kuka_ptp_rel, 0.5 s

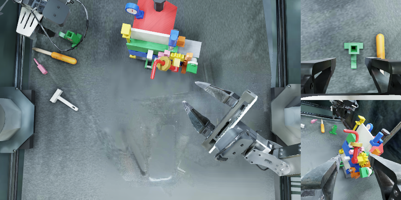R joints 23 -12 50 -98 61 99, 50 -92 234, 63 75 -20, 74 -49 47, 48. L joints 61 1 28 -15 58 91, 273 269 100, -8 -23 -97, -92 39 -2, 48. Camera 2 -2 719, 8 1 -100, -1 -100 -1

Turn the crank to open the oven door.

R: PTP_REL {A1 1.80, A2 32.58, A3 -37.19, A4 17.34, A5 32.32, A6 1.92}
R: GRIP(31.2)
L: PTP_REL {A1 -0.09, A2 0.03, A3 -0.05, A4 0.00, A5 -0.02, A6 -0.08}
L: GRIP(47.6)
